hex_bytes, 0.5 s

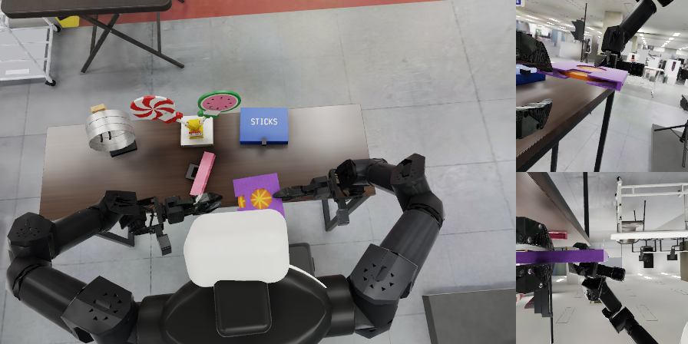R 44 1167 283, -98 0 -18, 0 -100 1, 15. L -135 1174 271, 94 23 26, -17 95 -25, 38. Camera 1269, -1 95 30, 100 1 0

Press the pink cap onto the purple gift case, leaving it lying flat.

800800800800800800FFF61083E7044D36765226AD
